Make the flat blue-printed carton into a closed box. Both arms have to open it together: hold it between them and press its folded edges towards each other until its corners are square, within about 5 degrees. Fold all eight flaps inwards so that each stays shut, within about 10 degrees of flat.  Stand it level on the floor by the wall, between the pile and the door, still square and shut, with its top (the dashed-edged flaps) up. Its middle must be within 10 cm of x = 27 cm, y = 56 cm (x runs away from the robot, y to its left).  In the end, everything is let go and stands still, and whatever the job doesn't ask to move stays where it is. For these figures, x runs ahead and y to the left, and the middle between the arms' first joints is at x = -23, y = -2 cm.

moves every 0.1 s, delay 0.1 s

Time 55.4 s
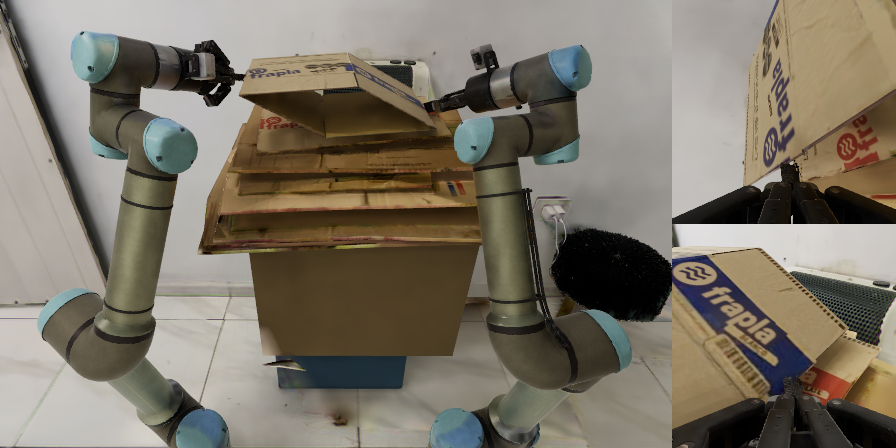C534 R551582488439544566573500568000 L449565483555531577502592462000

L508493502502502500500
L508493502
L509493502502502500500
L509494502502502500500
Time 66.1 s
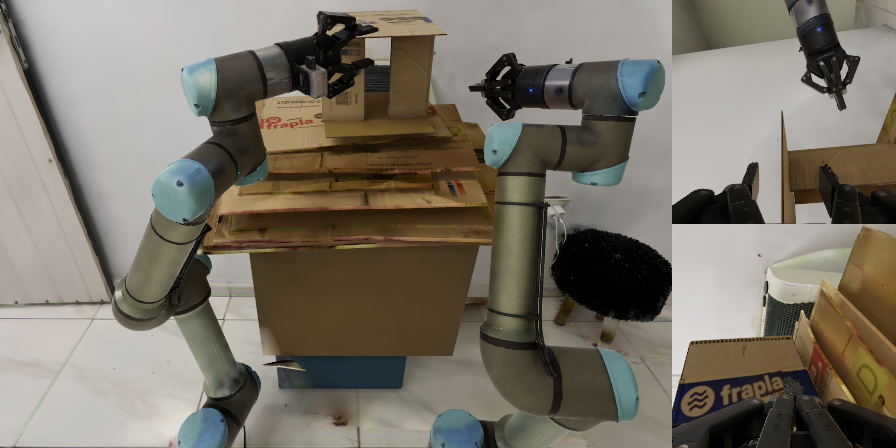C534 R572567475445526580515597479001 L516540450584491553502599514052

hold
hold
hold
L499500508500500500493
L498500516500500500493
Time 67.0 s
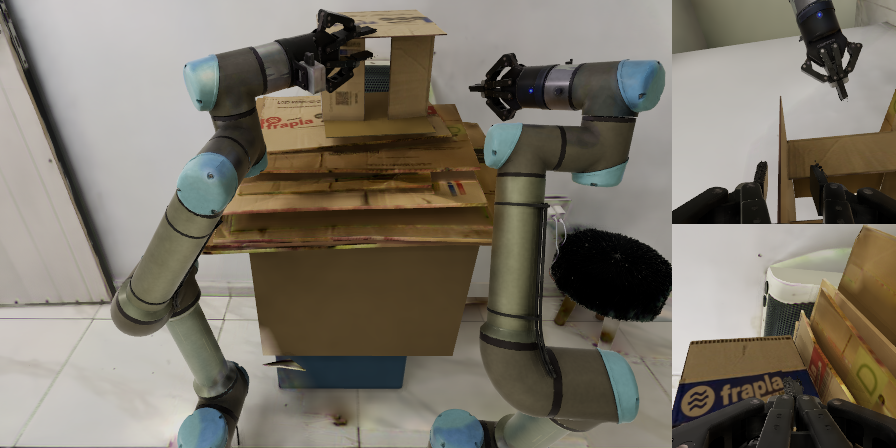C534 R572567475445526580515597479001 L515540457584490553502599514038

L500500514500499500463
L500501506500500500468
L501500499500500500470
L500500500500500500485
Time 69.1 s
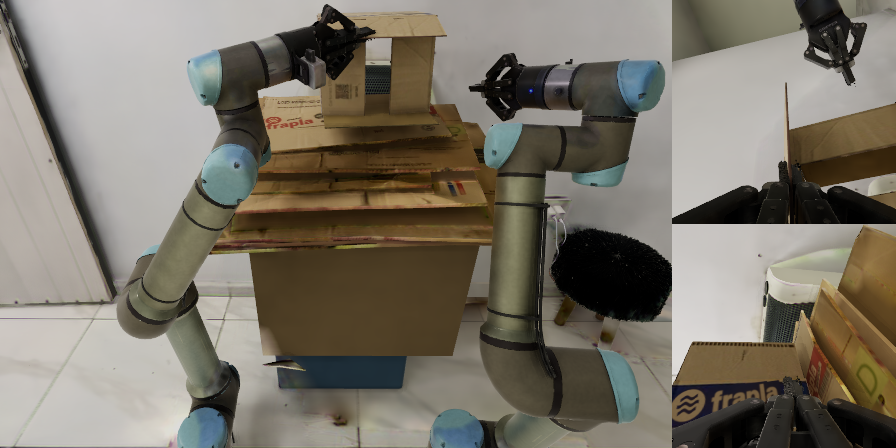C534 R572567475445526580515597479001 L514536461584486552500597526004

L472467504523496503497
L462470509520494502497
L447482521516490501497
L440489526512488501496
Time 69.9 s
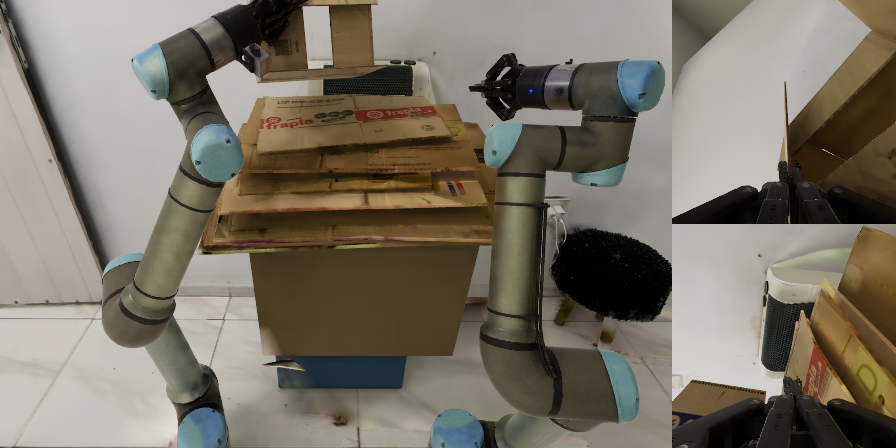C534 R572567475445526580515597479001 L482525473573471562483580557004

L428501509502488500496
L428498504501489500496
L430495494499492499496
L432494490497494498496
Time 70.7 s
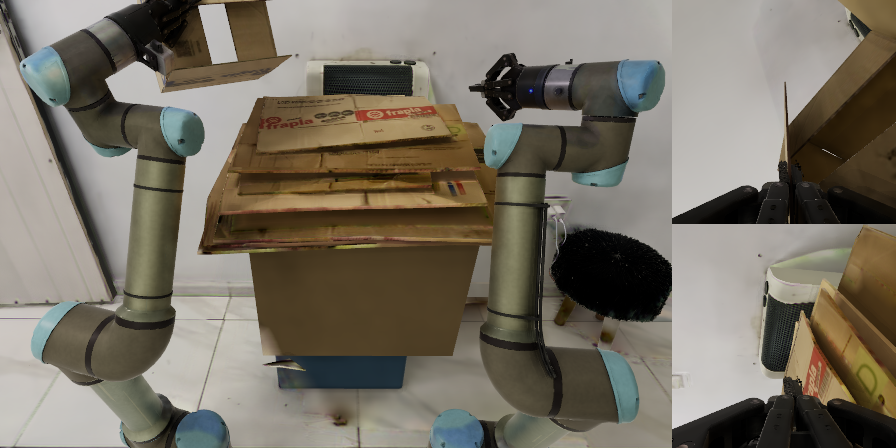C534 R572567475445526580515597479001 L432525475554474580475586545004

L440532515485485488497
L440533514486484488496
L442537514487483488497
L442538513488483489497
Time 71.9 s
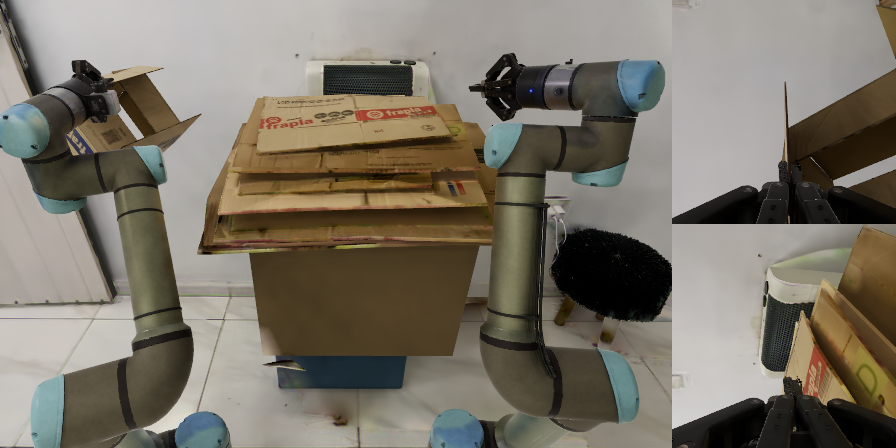C534 R572567475445526580515597479001 L372571489498504600507600496004

L460556506494493490496
L463557506494494490497
L464559505495495490496
L465560505496496489497
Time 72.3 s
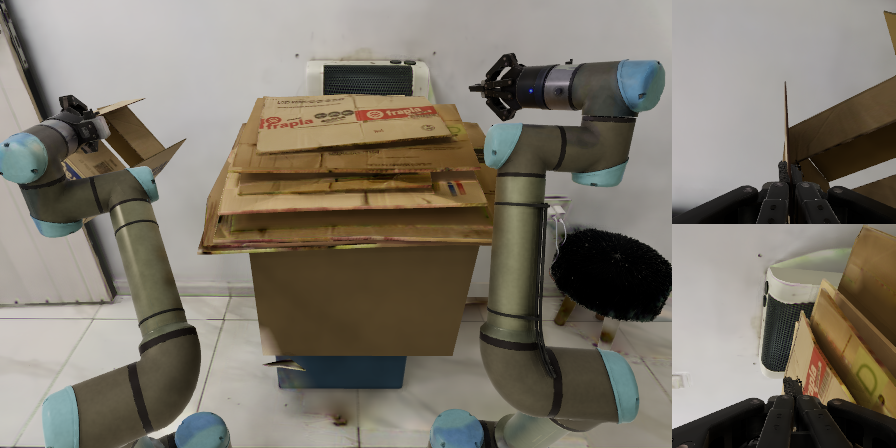C534 R572567475445526580515597479001 L357592492490513599520597489004

L466561504496496489497
L467562506496497489497
L467563505496497489497
L466563505497497489497
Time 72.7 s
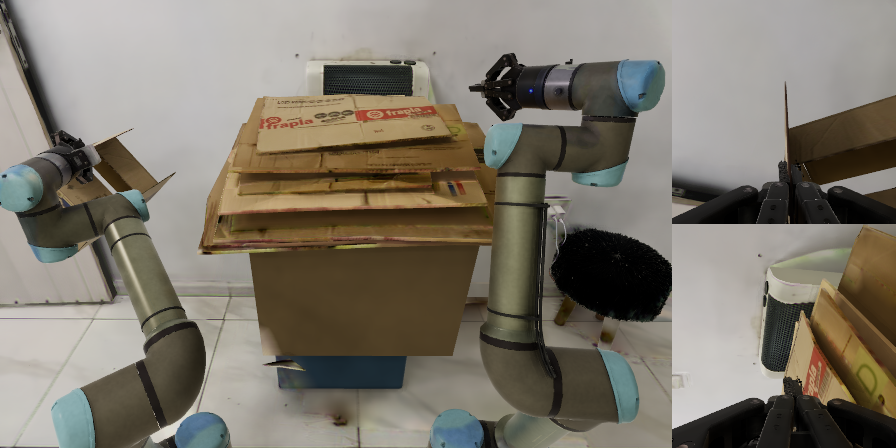C534 R572567475445526580515597479001 L345615494487520597534593485004

L466563503498496489497
L466563504498495489497
L465564503498495488497
L465564503497495488497
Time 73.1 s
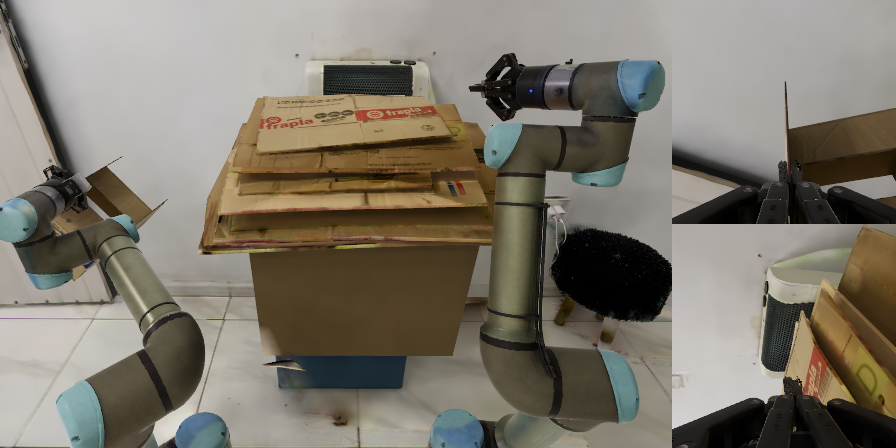C534 R572567475445526580515597479001 L332638495486525596548587485004

L465564503498495489497
L466563503498494489497
L467563503498493489497
L467562503498493489497
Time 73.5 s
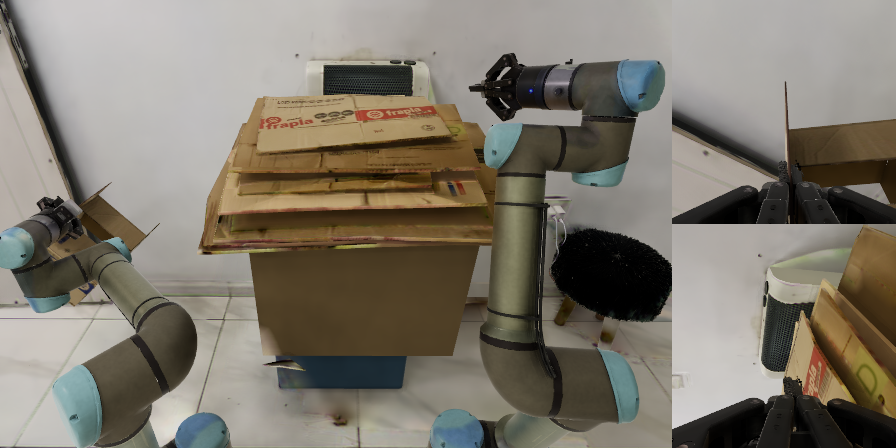C534 R572567475445526580515597479001 L320661496483530594561578486004

L467563504499493490497
L467564504499493490497
L469565504499493490497
L469565504498492490497
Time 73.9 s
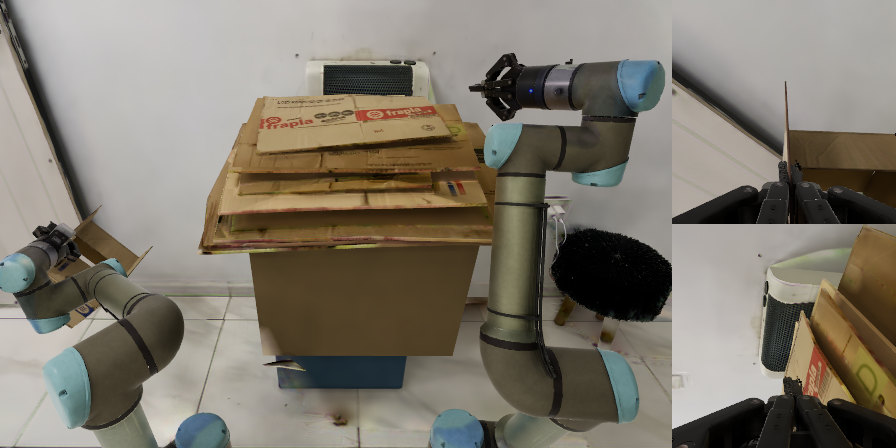C534 R572567475445526580515597479001 L308684498479534592572569490004

L470565505498492490497
L470565506498491490497
L472565506499491491497
L472565506499491491497
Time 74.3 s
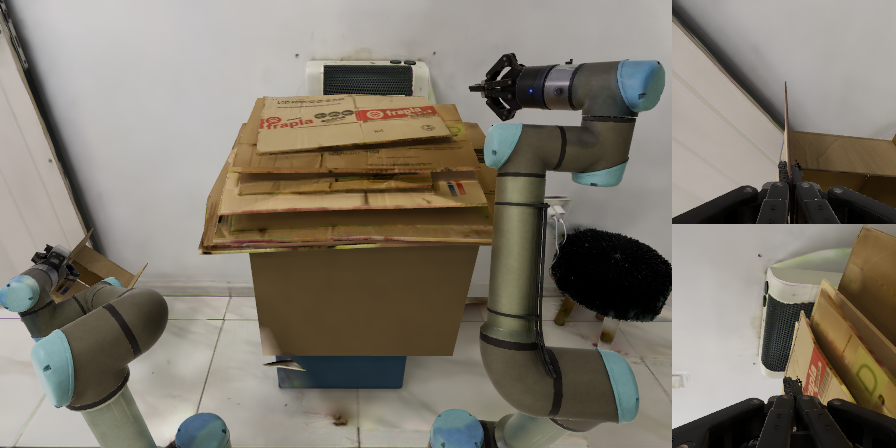C534 R572567475445526580515597479001 L297707499475539588580559497004

L483542503499495495497
L492518502499498497497
hold
L500498500
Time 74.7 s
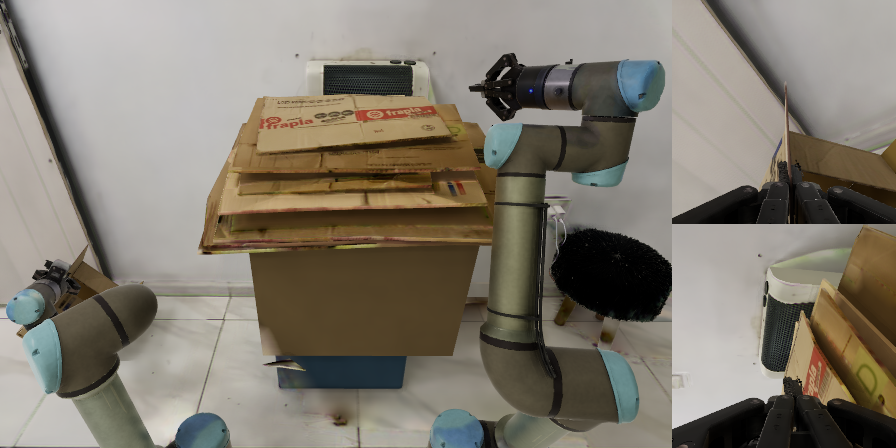C534 R572567475445526580515597479001 L292721501472542586584554501004

L500497500
L500497500
L500497500
hold
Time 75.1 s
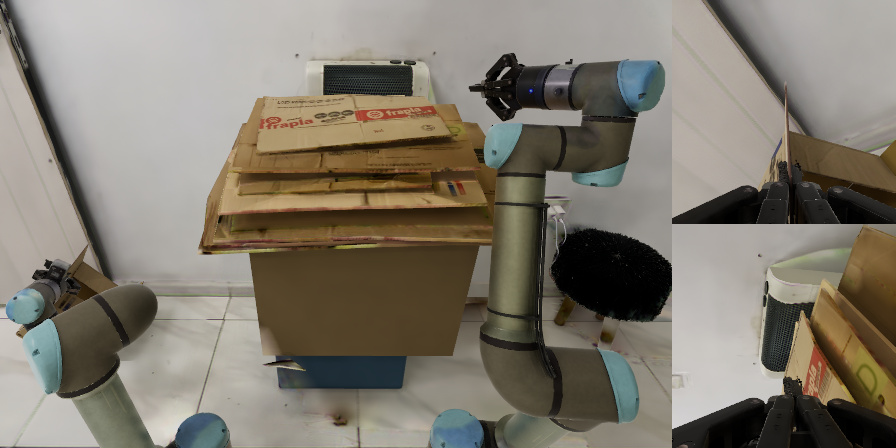C534 R572567475445526580515597479001 L292721501472542586584554501004

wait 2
L500501500
L500502500
L500503500
L500505500
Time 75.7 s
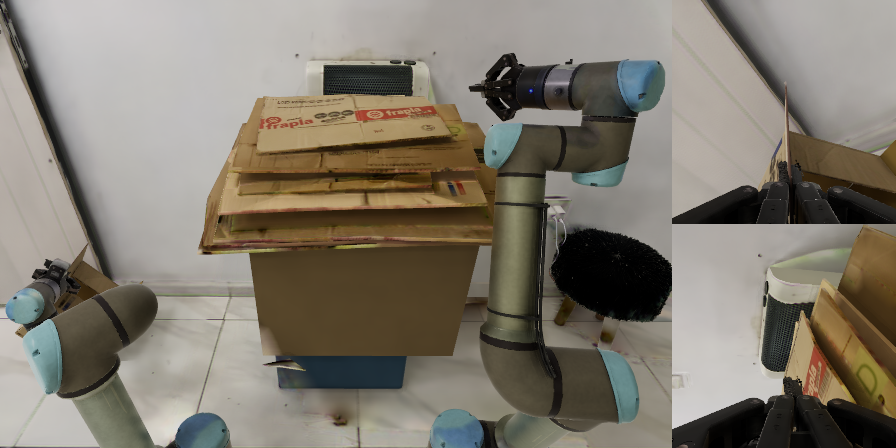C534 R572567475445526580515597479001 L292720501472542586584554501004

L500506500
L500506500
L500506500
L500506500
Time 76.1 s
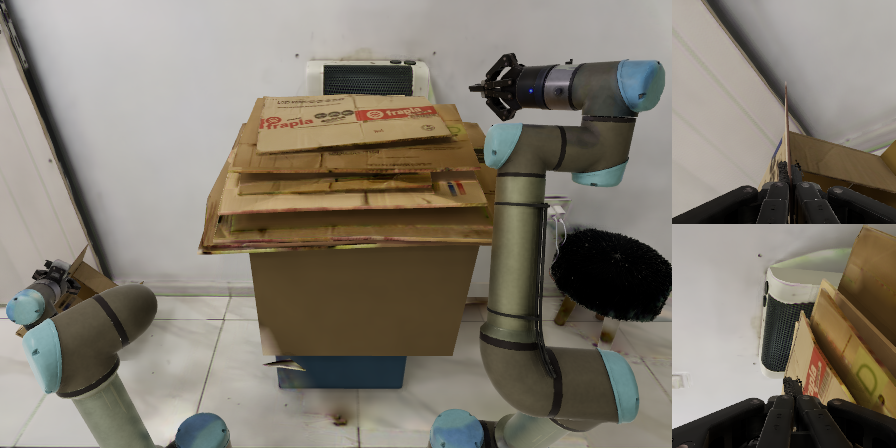C534 R572567475445526580515597479001 L292721501472542586584554501004

L500506500
L500506500
L501506500
L501506500
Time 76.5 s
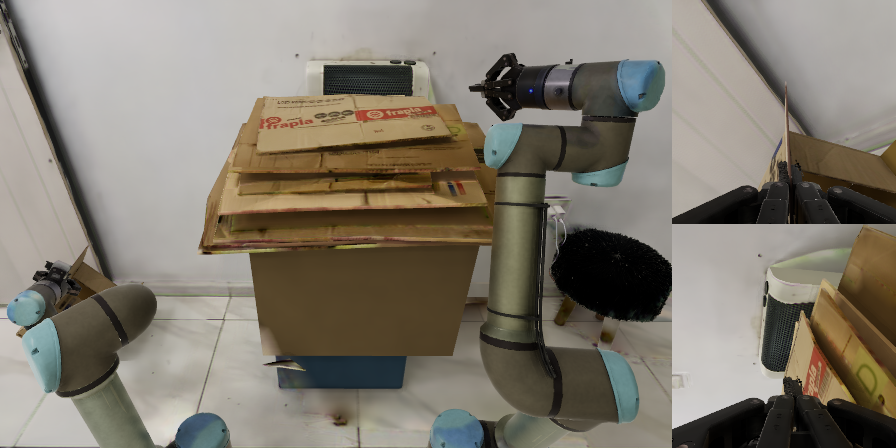C534 R572567475445526580515597479001 L292722501472542586584554501004

L500506500
L500506500
L500506500
L500505500
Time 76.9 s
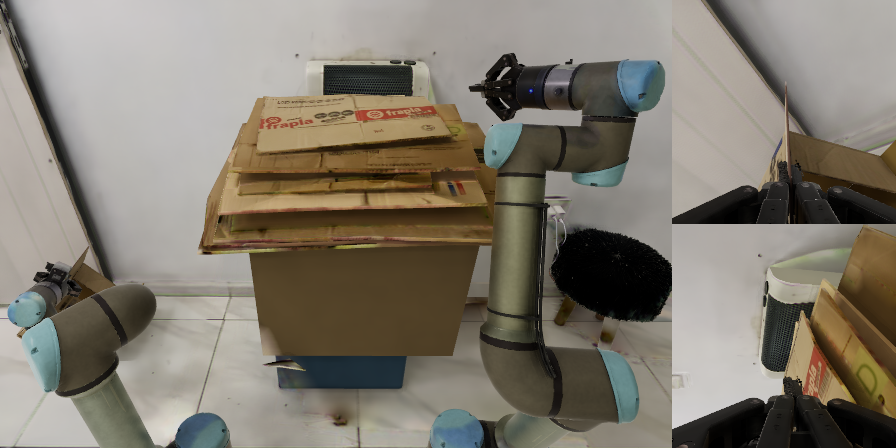C534 R572567475445526580515597479001 L292723501472542586584554501004

L500506500
L500506500
L501506500
L500505500
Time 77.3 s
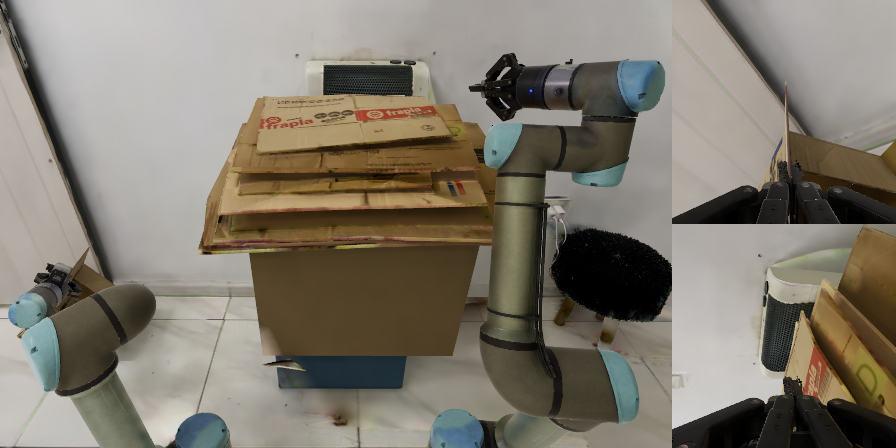C534 R572567475445526580515597479001 L292724501472542586584554501004

L500506500
L500506500
L500506500
L501506500
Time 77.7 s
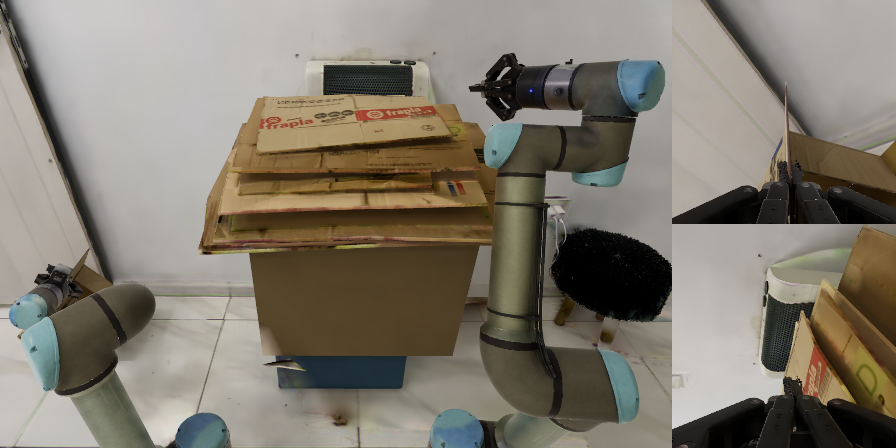C534 R572567475445526580515597479001 L292725501472542586584554501004

L500506500
L500506500
L500500500
L500500500500500500497
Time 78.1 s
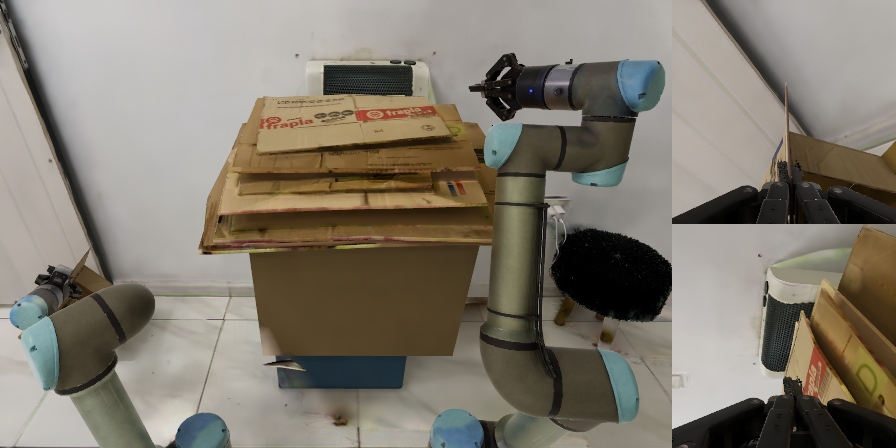C534 R572567475445526580515597479001 L292726501472541587584554501004

L500499500
hold
L500502500
L512502500
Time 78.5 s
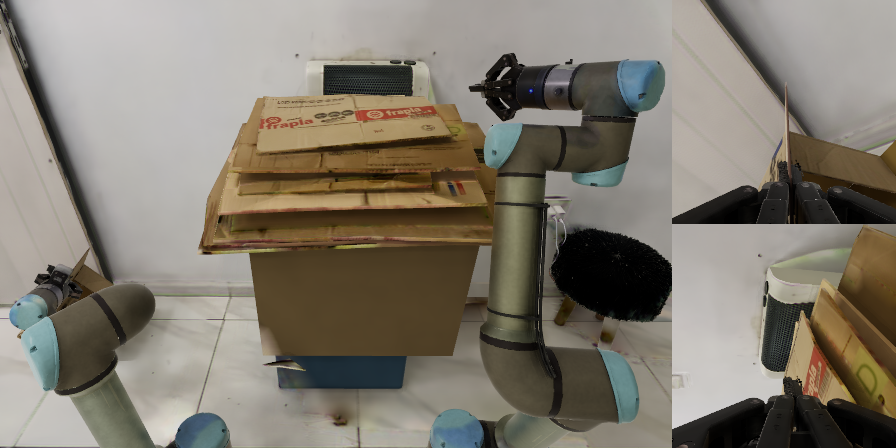C534 R572567475445526580515597479001 L292725501472541587584555501004

L524502500
L534502501
L533501501499500500497
L533504501
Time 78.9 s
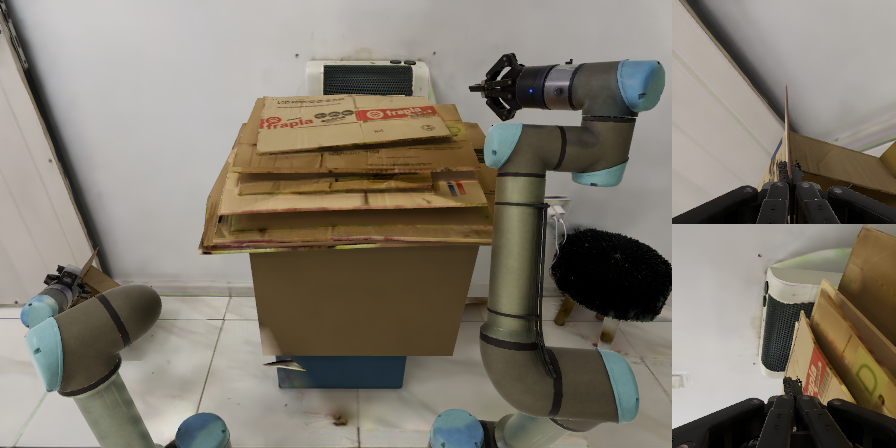C534 R572567475445526580515597479001 L300726501472542586584554501004

L532505500
L532508500
L532509500
L532512500
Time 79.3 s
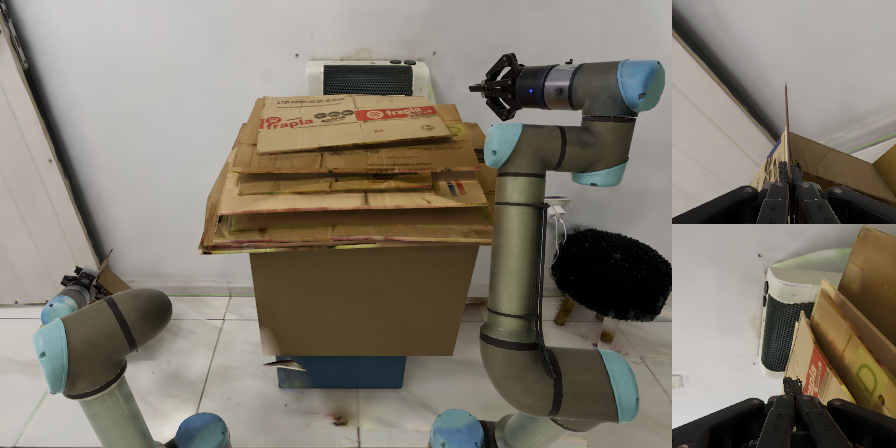C534 R572567475445526580515597479001 L311727501472542586584555501004

L531513500
L529516500
L528517500
L525518500
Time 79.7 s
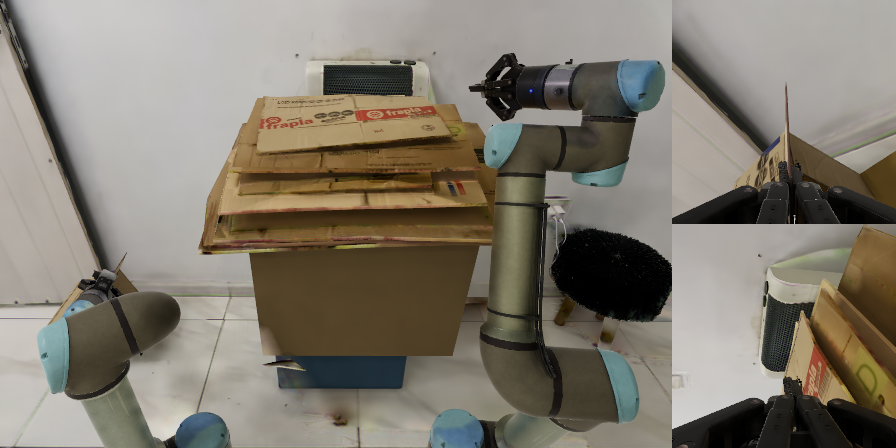C534 R572567475445526580515597479001 L322731501472541587584555501004

L522518499
L517517499
L515517498
L513517498
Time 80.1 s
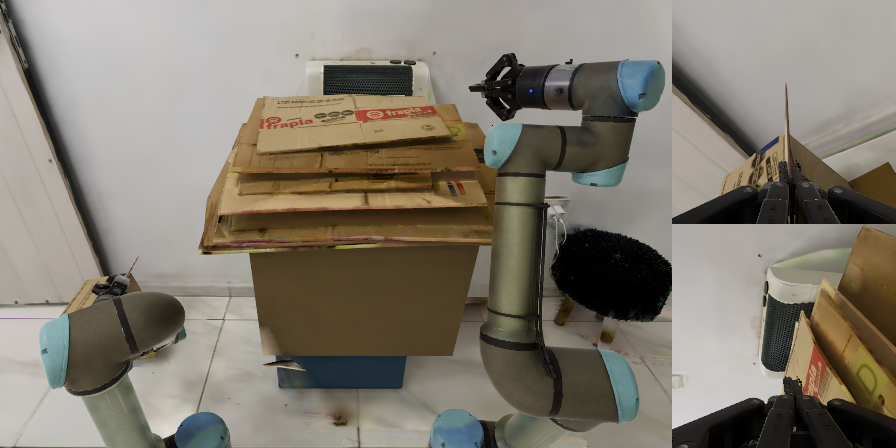C534 R572567475445526580515597479001 L330735501472541587584555501004

L513518499
L512518499
L512519499
L507515498
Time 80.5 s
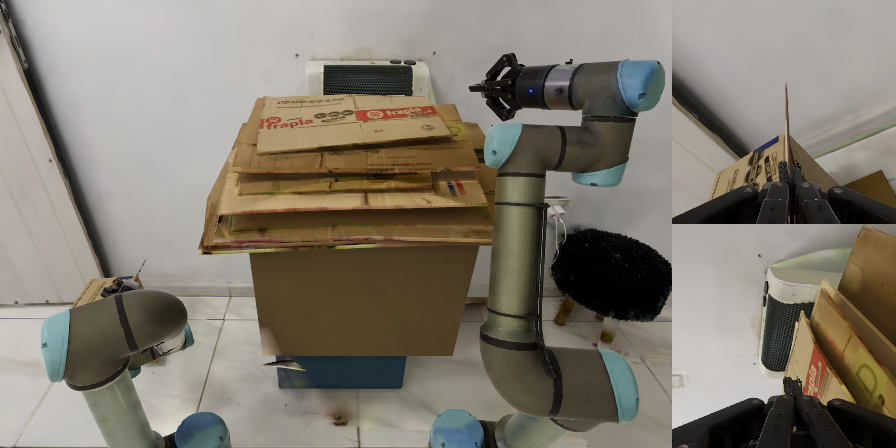C534 R572567475445526580515597479001 L335739501472541587584555501004

L503509499
L500500500500500500496
L500500500
L497494500
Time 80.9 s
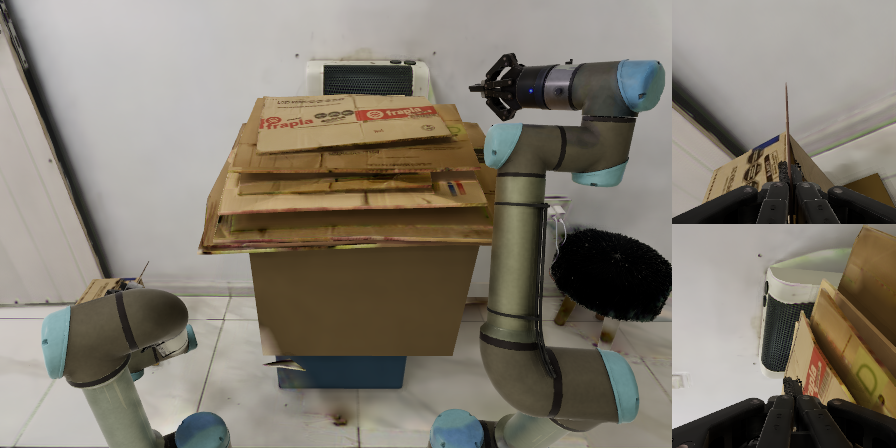C534 R572567475445526580515597479001 L336740501472541587584555501004

L501498500
hold
L501501500500500500514
L501501500500500500512
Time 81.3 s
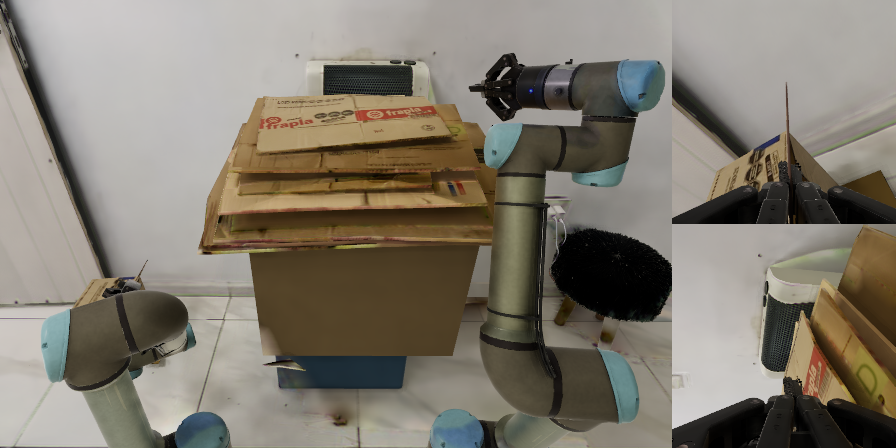C534 R572567475445526580515597479001 L336739501472541587584555501004

L505505500500500500525
L508510500500500500516
L516517500499499500522
L520520500498498499511
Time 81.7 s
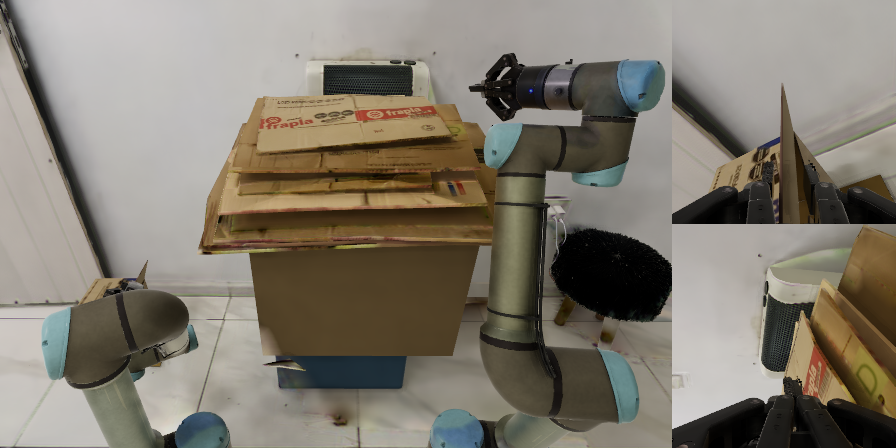C534 R572567475445526580515597479001 L338741501472541587583555501028

L524524500495497499518
L523524500493496500509
L522526500491495501513
L520527500490494502505
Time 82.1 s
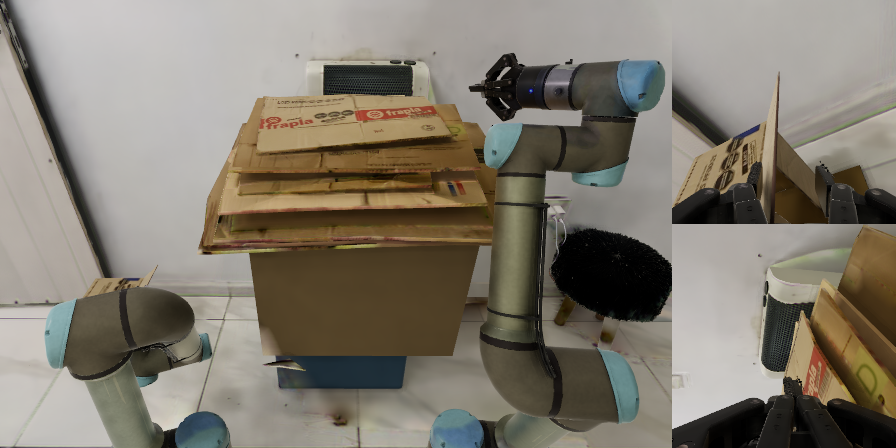C534 R572567475445526580515597479001 L346749502469546583584555501047

L514530499490493503505
L510532499489492503500
L502534499489492504500
L499535499489492505500
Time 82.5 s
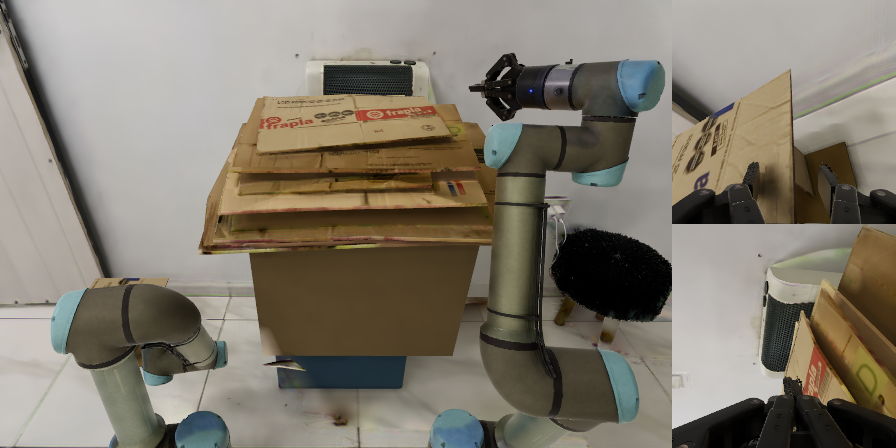C534 R572567475445526580515597479001 L351759501460555573582558502051

L492534498489493506500
L489533498489492506500
L484527499491494506500
L484523500494495506500
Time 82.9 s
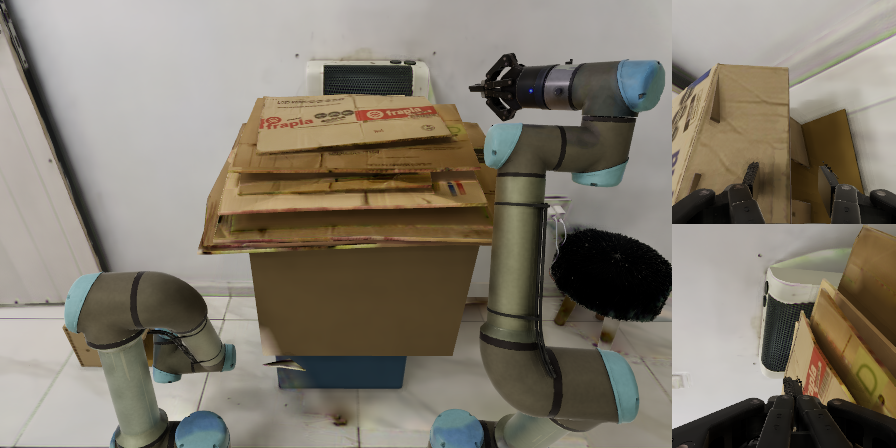C534 R572567475445526580515597479001 L348771501449561561577564501051

L485516500497498506500
L486513499499498505500
L487510499499499505500
L486509499500500504500
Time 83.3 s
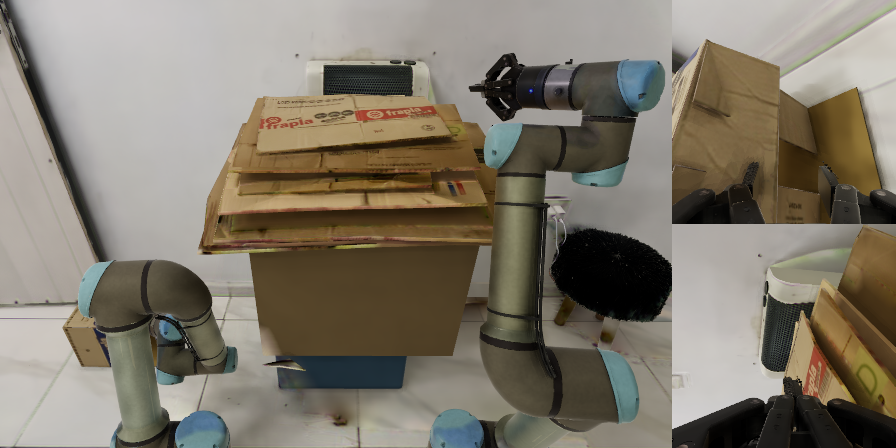C534 R572567475445526580515597479001 L343777501443559557572569501051

L487508500499500504500
L486507500500500504500
L501494500
L514482500
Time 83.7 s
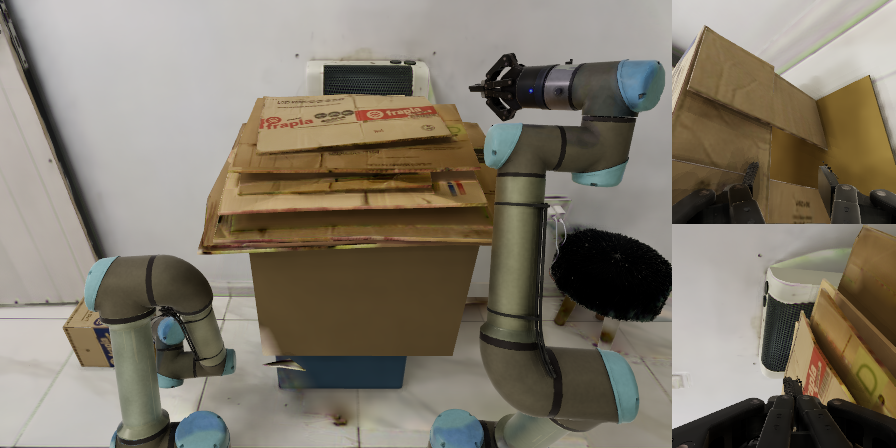C534 R572567475445526580515597479001 L338779501440556557569573501051

L521466500500500494500
L516461500500500489500
L506449500501500480500
L500444500501500475500
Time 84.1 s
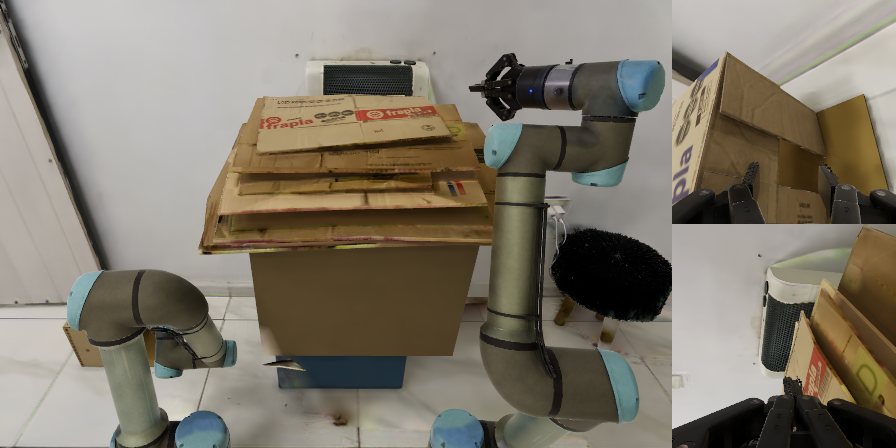C534 R572567475445526580515597479001 L344768501445561557575567501051

L489441500501500470500
L485447499500500469500
L472459499499500469500
L463467499499499468500
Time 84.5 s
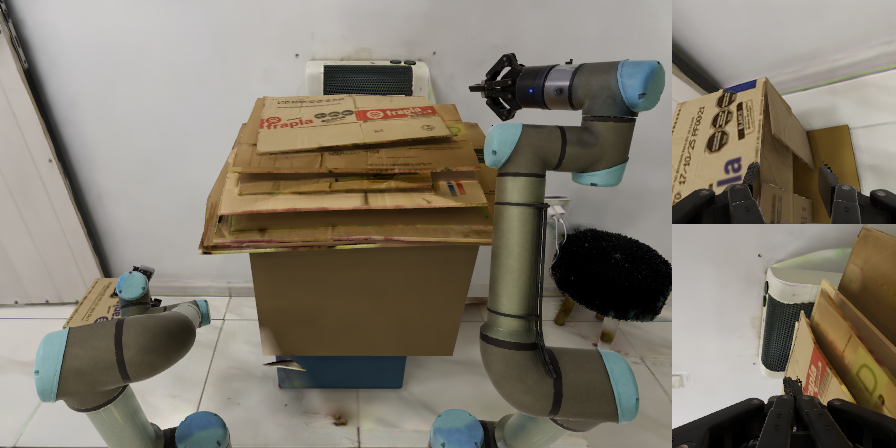C534 R572567475445526580515597479001 L340748501470577557593536501051

L453477499499500467495
L452480499499500467495
L448488498499500467494
L447493499499500467500
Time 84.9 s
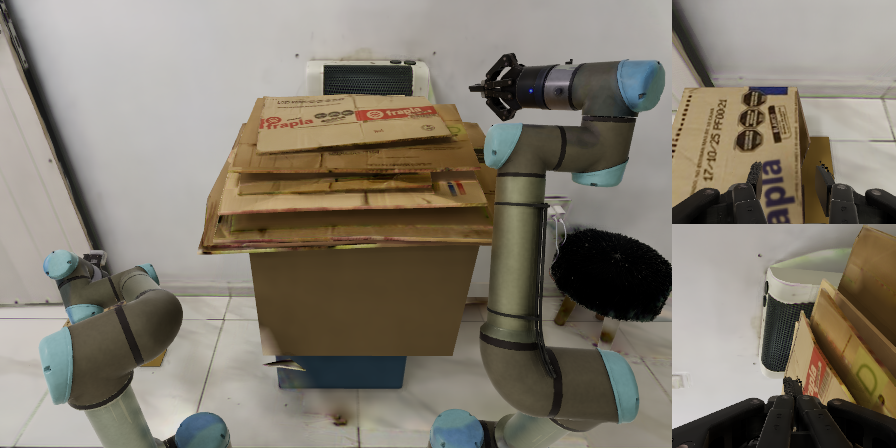C534 R572567475445526580515597479001 L324739501503583556600496501047

L443504499499500466500
L442509499500500467500
L441514499500500467500
L441514499500500467500
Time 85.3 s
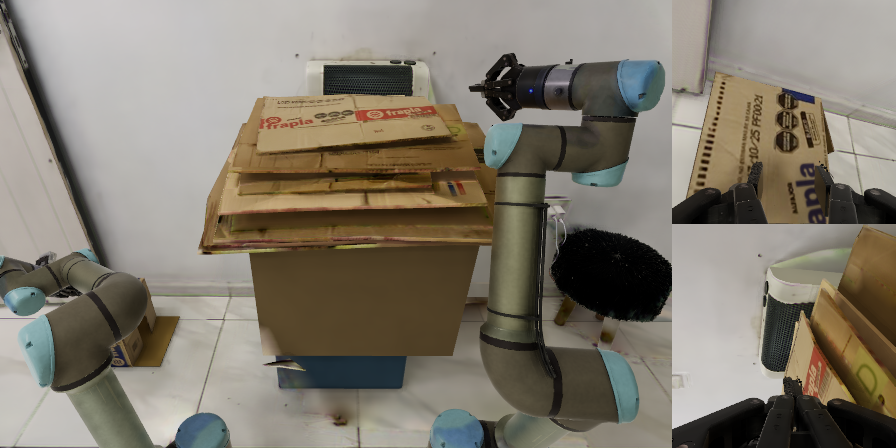C534 R572567475445526580515597479001 L304739500537575555590455501046

L440515499500500466500
L439515499500499467500
L461511499501499479500
L483506500500500491500
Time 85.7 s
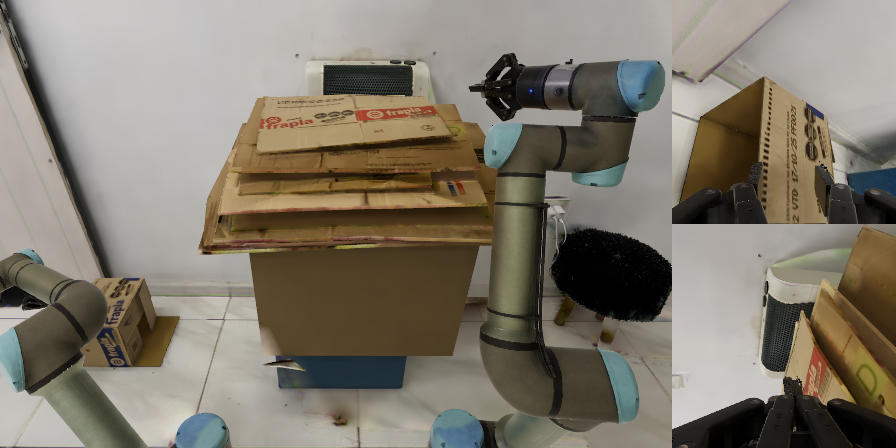C534 R572567475445526580515597479001 L283743500563554556565424501046

L501502499
hold
L501502500
L501502500
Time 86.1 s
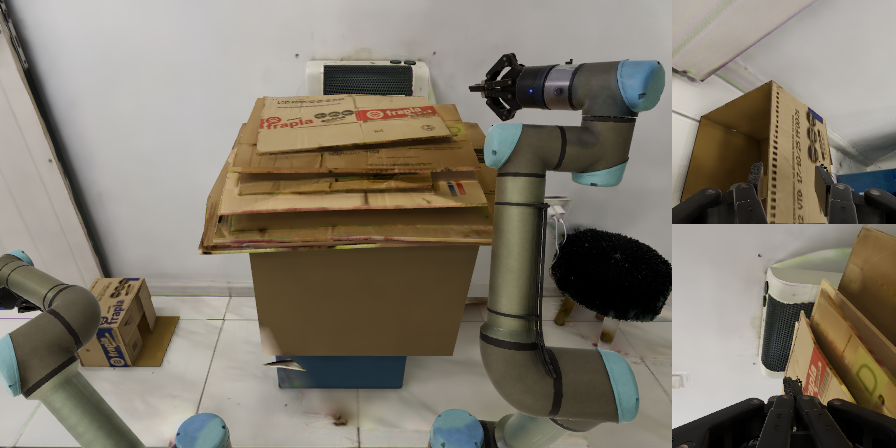C534 R572567475445526580515597479001 L281744500565552555562421501046

hold
hold
hold
L503514502
L507528504500501500500
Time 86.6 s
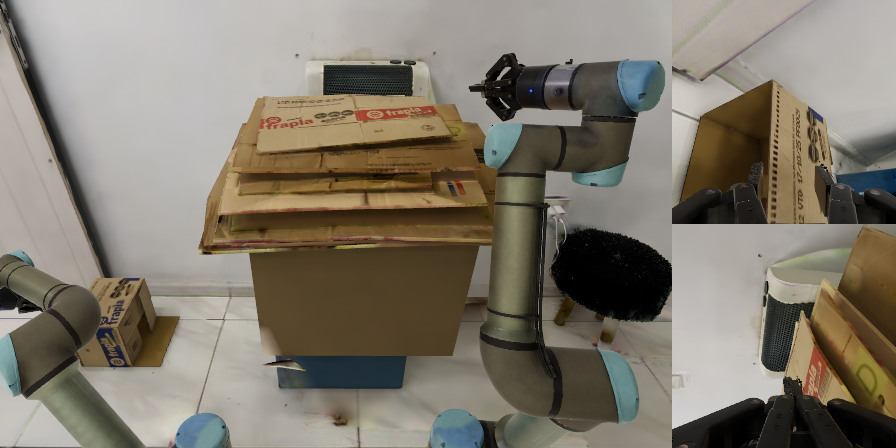C534 R572567475445526580515597479001 L281745500565552555562421501046

L511536505
L513532505501502500500
L519522503
L525510502
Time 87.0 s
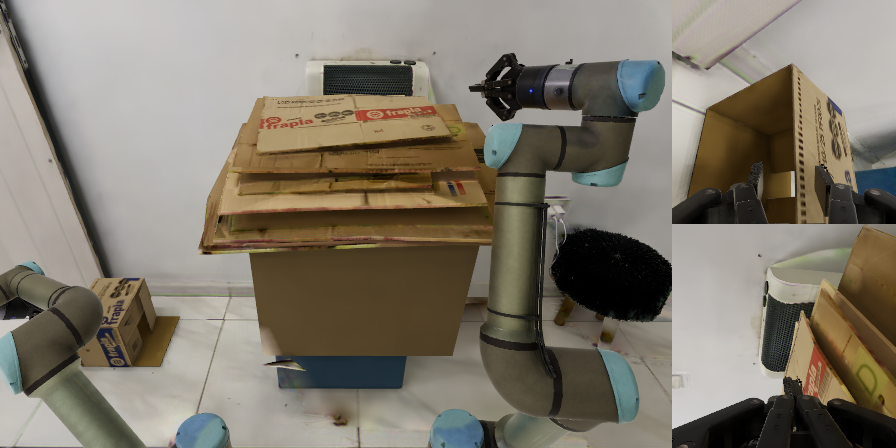C534 R572567475445526580515597479001 L285756501566551554561421500046

L529501500
L530498500
L524492500
L518487500
